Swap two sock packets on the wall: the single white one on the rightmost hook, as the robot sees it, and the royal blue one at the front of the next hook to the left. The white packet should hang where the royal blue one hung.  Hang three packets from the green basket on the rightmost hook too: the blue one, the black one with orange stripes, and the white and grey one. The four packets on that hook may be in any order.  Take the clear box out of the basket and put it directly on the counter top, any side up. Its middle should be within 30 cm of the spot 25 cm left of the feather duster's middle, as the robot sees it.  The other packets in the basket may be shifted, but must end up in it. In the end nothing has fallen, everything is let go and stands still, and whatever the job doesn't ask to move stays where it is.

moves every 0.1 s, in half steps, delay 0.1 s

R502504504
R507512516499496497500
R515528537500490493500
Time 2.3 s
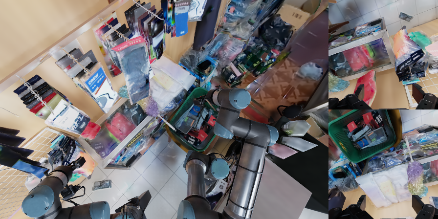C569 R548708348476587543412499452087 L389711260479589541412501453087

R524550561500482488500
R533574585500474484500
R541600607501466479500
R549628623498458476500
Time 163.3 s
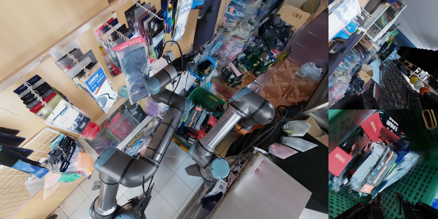C569 R609877389455588512411456488031 L543673393574505567552431449050

R501698618478540435500
R491686616487542436500
R480674614497546440500
R470658608505546442500
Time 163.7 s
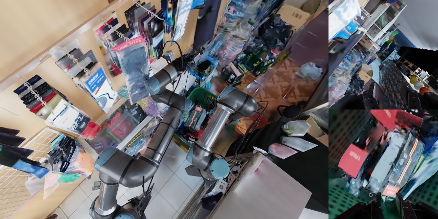C569 R611901403482598507402481506031 L543673393574505567552431449050

R461644598512548446500
R454628587518546450500
R449614577523544455500
R446598563527542460500
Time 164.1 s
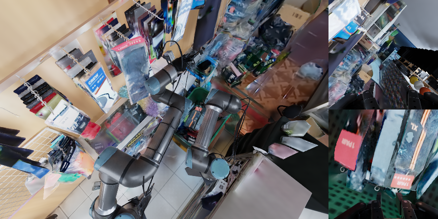C569 R608917414504599510403502523031 L543673393574505567552431449050

R446584551527538467500
R449570542527534472500
R454556530525528478500
R461544521519522484500
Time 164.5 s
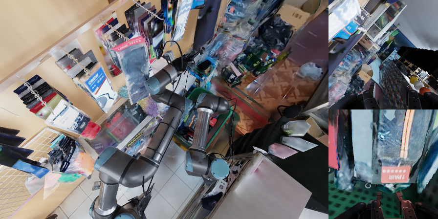C569 R601929423524595519410514542031 L543673393574505567552431449050

R471532513514516488500
R480522506509510494500
R487514502505504496500
R493510500
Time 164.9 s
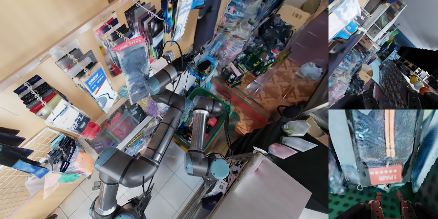C569 R597933425531592524415516550031 L543673393574505567552431449050

R497508498
R497506498
R498504496
R499504497
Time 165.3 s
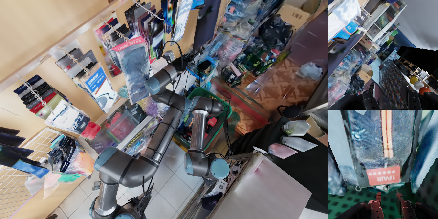C569 R597933425532591525415516550031 L543673393574505567552431449050

hold
hold
hold
hold
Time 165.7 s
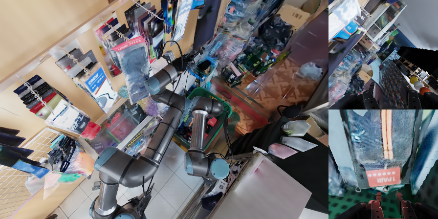C569 R597934425532591525415516550031 L543673393574505567552431449050

hold
R509520508
R526558518
R534578521
R529570518
R522550511
R513530506
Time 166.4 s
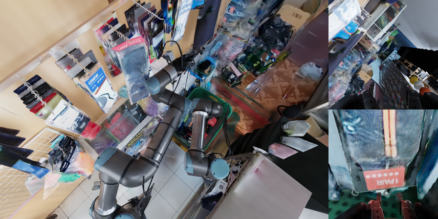C569 R600941427532591525415516550031 L543673393574505567552431449050

R506516501
R503508499
hold
hold
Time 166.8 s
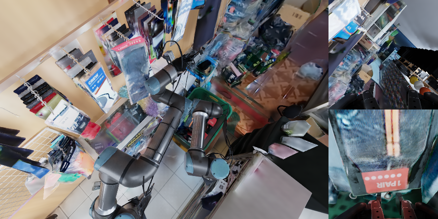C569 R601944428532591525415516550031 L543673393574505567552431449050

hold
hold
hold
R500498500500502500468
R500498500500502500468
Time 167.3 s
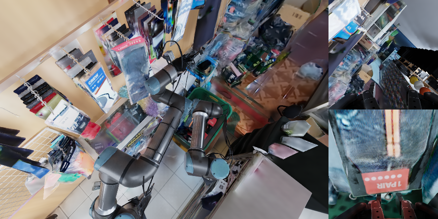C569 R601944428532592524415516550031 L543672393574505567552431449050

R500498500500502500468
hold
R501498503500500500481
R500498504500500500482
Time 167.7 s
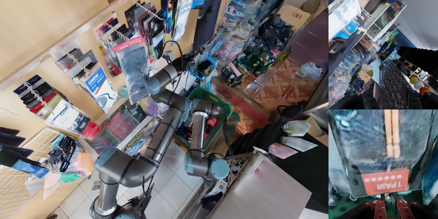C569 R601944427532592524415516551018 L543672393574505567552431449050

R500498504500498500482
R500498504
R500498504
hold
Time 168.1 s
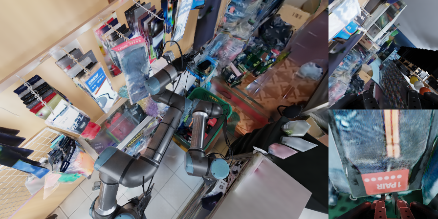C569 R601944427532592524415517550017 L543672393574505567552431449050

hold
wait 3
R504492498502502501490
R513472494502504501490
R526440488503508502490
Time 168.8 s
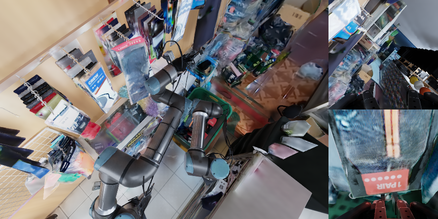C569 R601944428532592524415516550017 L543672393574505567552431449050

R544402478505510503490
R557364464507514504490
R566332449509516505490
R571308433510518506490
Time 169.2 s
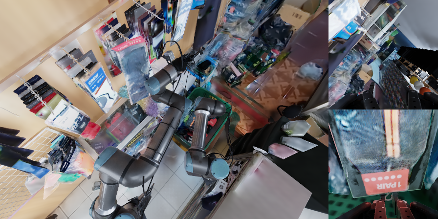C569 R605933426532591525417514553017 L543672393574505567552431449050

R570292416510520506490
R564288403510520506490
R555294393510518506490
R544312393509516505490
